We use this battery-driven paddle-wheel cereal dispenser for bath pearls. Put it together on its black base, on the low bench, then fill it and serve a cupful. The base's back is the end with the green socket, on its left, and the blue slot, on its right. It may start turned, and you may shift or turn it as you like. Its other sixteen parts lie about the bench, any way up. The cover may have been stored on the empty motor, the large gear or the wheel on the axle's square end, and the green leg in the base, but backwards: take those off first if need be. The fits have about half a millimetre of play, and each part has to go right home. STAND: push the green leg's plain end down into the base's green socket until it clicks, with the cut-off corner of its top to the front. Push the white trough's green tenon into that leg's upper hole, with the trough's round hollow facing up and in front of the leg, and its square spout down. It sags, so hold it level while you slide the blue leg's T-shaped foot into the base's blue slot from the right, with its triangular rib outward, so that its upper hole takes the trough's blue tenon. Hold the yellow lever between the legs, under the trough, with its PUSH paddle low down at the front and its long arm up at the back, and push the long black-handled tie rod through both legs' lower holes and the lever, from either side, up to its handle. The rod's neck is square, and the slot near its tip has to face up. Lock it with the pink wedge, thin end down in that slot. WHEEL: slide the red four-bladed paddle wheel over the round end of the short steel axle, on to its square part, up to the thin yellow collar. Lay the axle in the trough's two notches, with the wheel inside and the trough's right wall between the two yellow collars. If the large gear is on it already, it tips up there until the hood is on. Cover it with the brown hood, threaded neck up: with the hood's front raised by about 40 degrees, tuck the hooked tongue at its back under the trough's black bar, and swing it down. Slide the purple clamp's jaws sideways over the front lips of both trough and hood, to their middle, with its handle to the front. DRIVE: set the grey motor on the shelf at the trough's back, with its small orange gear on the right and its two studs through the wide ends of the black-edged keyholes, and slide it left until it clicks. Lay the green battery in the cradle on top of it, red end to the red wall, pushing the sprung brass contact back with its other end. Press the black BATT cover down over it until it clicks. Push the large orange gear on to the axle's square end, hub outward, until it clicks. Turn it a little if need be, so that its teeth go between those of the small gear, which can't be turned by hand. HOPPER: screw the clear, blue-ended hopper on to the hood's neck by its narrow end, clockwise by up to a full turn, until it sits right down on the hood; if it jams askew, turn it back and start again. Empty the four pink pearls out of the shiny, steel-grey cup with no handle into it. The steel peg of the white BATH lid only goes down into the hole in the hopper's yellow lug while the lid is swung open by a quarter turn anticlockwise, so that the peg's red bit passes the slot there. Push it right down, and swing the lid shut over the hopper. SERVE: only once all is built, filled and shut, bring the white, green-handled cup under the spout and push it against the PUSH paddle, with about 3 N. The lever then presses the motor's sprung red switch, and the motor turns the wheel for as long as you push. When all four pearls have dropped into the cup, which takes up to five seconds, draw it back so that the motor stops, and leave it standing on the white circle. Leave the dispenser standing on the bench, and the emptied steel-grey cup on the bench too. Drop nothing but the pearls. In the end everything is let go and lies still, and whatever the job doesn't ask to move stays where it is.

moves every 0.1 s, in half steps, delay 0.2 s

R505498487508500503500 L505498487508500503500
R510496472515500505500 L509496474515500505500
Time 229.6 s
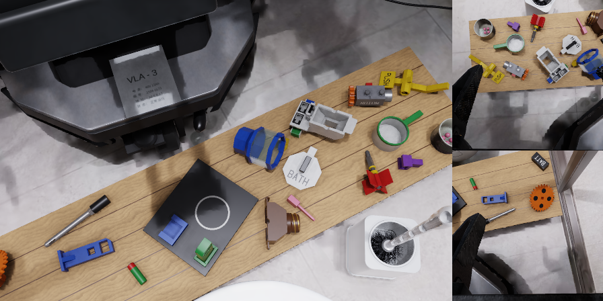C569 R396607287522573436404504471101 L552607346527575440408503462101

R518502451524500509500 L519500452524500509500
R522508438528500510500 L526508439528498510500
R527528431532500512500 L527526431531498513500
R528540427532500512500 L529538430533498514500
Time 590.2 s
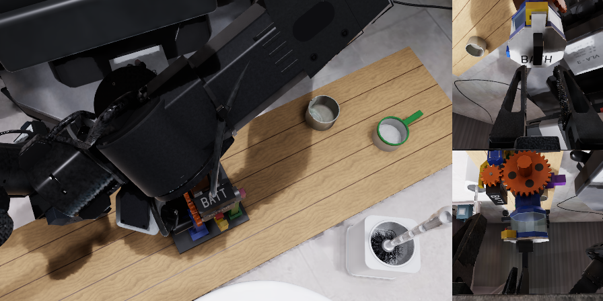C569 R456635293556579523460502591100 L485622297508597522403503524024

L522506510507486498500
L544514518513470498500
L577522528522454497510
L595522530527444497510
L604524535525442494511
L604526537524440494506
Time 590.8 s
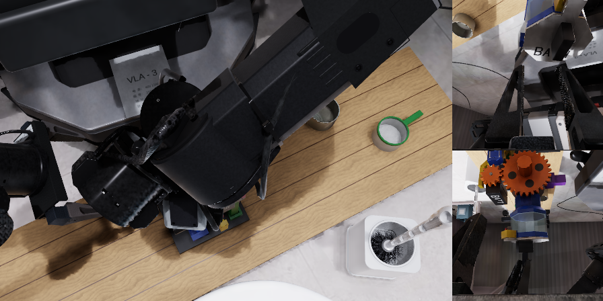C569 R456635293556579523460502591100 L494625302502594535400502502031

L603526539523440495510
L604526537521438495507
L605526538517436493510
L605526540515434495507
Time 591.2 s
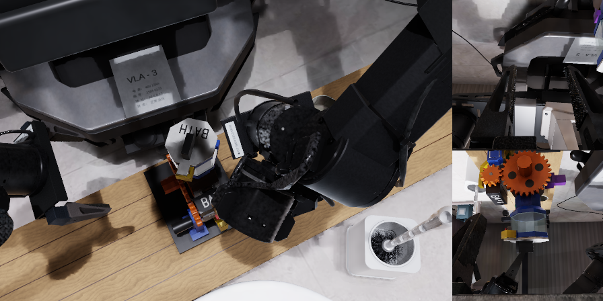C569 R456635293556579523460502591100 L512630309487587548408507463043

L605526540513434494510
L607526540511436493507
L607526540506436494510
L607526540505434493507
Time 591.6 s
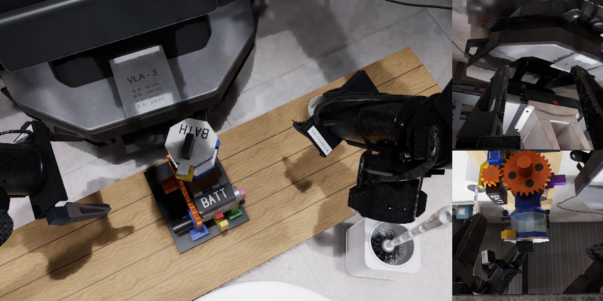C569 R456635293556579523460502591100 L530636316467582547433514427056

L608528543503432491510
L607530545503432492507
L609530546499434491500
L610532548497434490500
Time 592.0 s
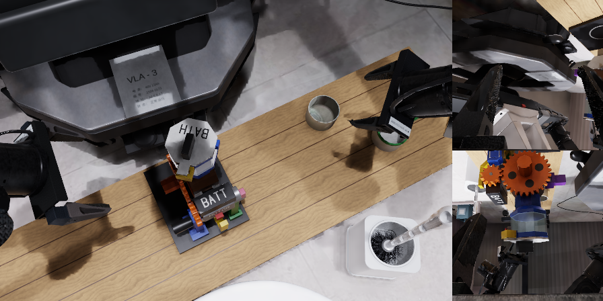C569 R456635293556579523460502591100 L550641323451582529472517406068

L610532548493434491500
L612532549491434490500
L614536550489436490500
L614538550487436489500
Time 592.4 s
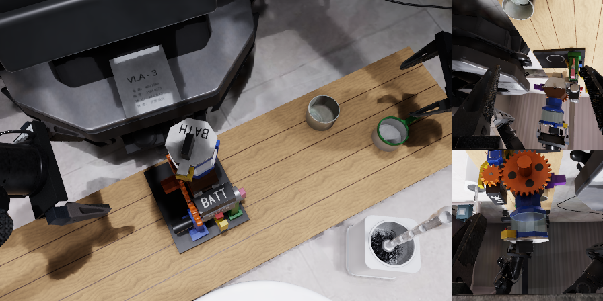C569 R456635293556579523460502591100 L570647330447585502517512402070

L584570539488454491500
L556598527492472493500
L519618511494490498500
L502624505
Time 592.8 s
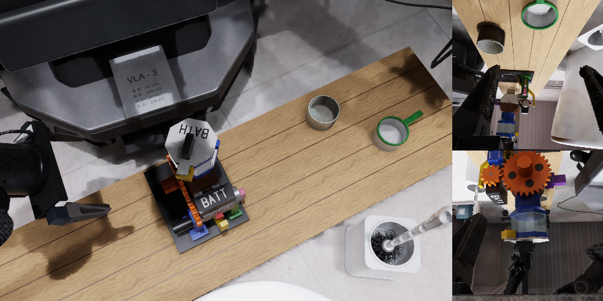C569 R456635293556579523460502591100 L590658337457587476552502415070

L490592498
L491558497
L493526495
L493514495
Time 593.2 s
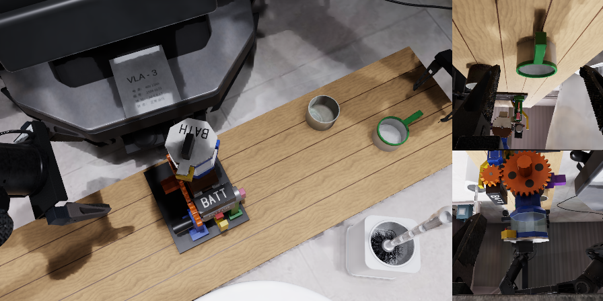C569 R456635293556579523460502591100 L590678338458587473555501417070

L494506498
L496502501
hold
hold
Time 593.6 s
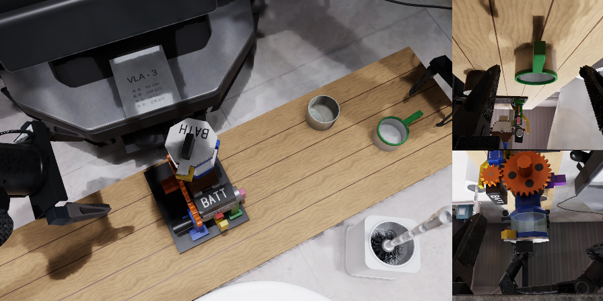C569 R456635293556579523460502591100 L590680338458587473554500416070

L491514495500500500466
L486526493500500500466
L480528491500502500479
L487518495
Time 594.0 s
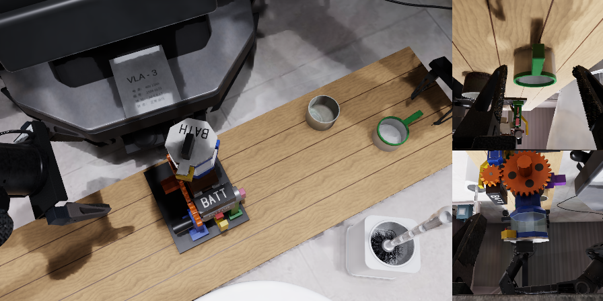C569 R456635293556579523460502591100 L590682337459587473555500416049

L491512495
L493514495
L489514494
L489514496
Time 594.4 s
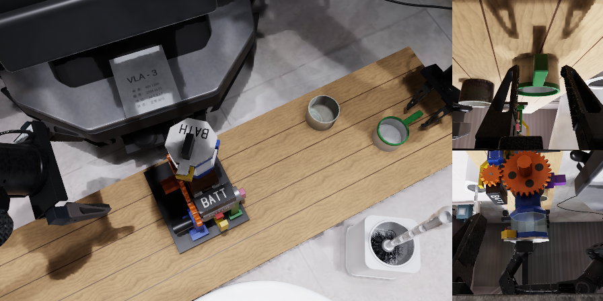C569 R456635293556579523460502591100 L587685336459587473554500416037

L492508497
L495510496
L498512495
L496510494
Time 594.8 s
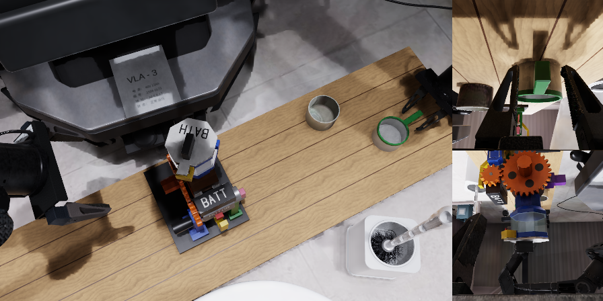C569 R456635293556579523460502591100 L586688335459587473554500416037

L497504497500500500464
L499500497500500500464
L501500498500500500478
L501500498500500500491
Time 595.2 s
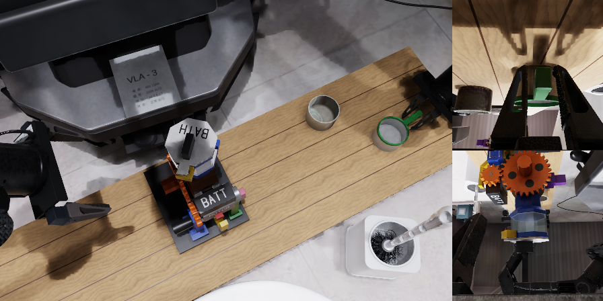C569 R456635293556579523460502591100 L586689335458587474555501416017

L501500498500502500491
L501500498500500500491
hold
hold
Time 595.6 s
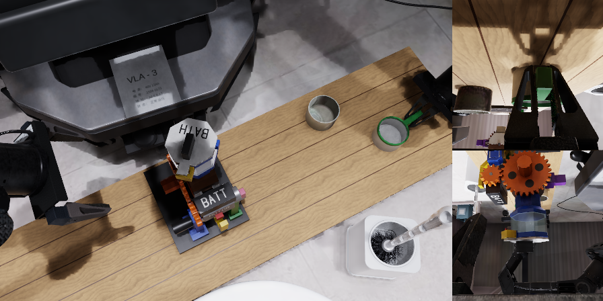C569 R456635293556579523460502591100 L586689335458587474555501416011

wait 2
R518524498495492507500 L500482500
R538550495491486514500 L500462500
R562582493488476521500 L502426501
R575600493487468525500 L506398502
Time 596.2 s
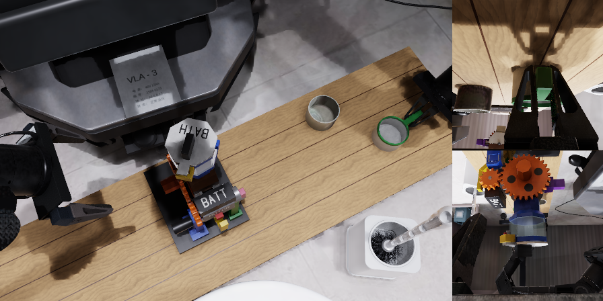C569 R457638293553582523457503590100 L585688335458587474554501416011

R568588495488472521500 L476404491498502499491
R553568496492478516500 L445424482498506499491
R529532498495488507500 L400472477499510502490
R517510495 L380506474501512503491
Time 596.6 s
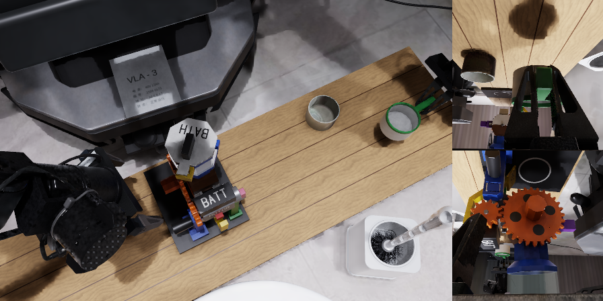C569 R468655292535591524440501580100 L583672334458587474553500415011

R505498498 L365524475501514504491
L364524477501512504491
L365522473498512506490
L364524477498510506491
